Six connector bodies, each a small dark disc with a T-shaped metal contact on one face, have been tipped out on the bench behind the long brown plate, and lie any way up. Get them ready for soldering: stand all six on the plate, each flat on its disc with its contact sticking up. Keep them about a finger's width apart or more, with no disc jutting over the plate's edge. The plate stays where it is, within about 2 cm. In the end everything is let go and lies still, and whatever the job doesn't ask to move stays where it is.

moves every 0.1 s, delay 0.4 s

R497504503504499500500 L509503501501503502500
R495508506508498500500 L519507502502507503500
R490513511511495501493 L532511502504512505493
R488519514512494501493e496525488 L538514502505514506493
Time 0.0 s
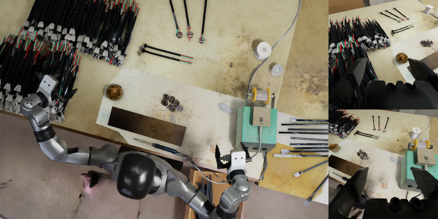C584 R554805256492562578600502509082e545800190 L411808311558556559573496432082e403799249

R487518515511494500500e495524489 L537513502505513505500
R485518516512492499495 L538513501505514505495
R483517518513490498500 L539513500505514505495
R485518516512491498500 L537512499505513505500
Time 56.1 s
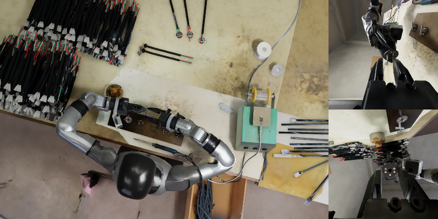C584 R478836286411529535460485410028e554820240 L480832285597510479488599490017e410805270

hold
hold
R499501500499500500514
R499501499499500500512
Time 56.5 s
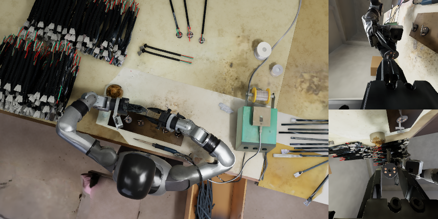C584 R478835287411529535460486410028e554820240 L480832285597510479488599490002e410805270

R499501499499500500509
hold
hold
hold
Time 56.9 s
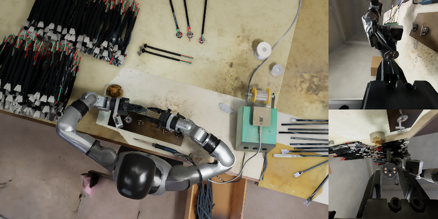C584 R478835287411529535459486410034e554820240 L480832285597510479488599491002e410805270

R502499499 L498500501
R504498498 L497501501
R510496496496503502500 L495502501502499504499
R515495494493507504500 L493505501504499509499
R517494493488510507500 L495508499506498516499
R516494494485512508500 L499510496507498519499
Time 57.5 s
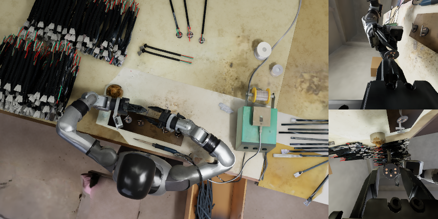C584 R478836287411530535459485410038e554820240 L481832285597510478488599491001e411805270

R515494496484513509500 L505513491507498521499
R515496497483514509500 L508516490507498521499
R517497496483515510500 L511518488507498522499
R519498496482515510500 L511519487508498522499
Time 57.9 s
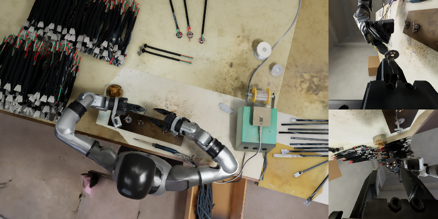C584 R484835285414530540452474416038e556817234 L478833286595524481475597499001e409803268

R521498496483515510500 L512520486508497522499
R522497496483514509500 L513520485508497522499
R523497495483514510500 L513519486508497522499
R524497496483514510500 L511519487509497521499
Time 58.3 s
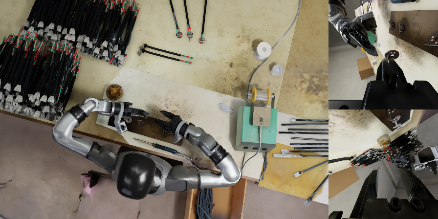C584 R489835284418531548443456431038e557813227 L480837282587547485454588509001e408802265

R525499496482515510500 L509518489509496521499
R525499497482515510500 L508517491509496521499
R524500496482516510500 L506515494510495522499e541485523
R522501497483515509500 L504513498509495520499e543487519
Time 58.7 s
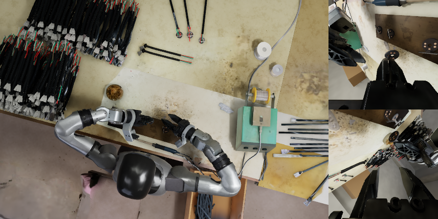C584 R498834281425535555438436456038e556804218 L485844276569572494430569519001e412798269

R516501498487511507500 L501508500506495513499
R514502498488510507500 L500507503507495512499
R514503498488510506500 L499508503507496512499
R514503498488510505500 L499509502506497513499
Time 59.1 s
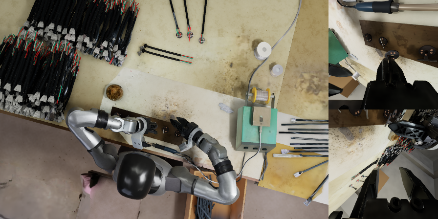C584 R506834280431540561439423481038e552796213 L488850272547588504414545526001e425791276

R510502499491508504500 L499505504504496508499
R510502499490509504500 L499505506505496509499
R511502499488510505500 L499506505507497512499
R512502499487511506500 L499507505507498514499
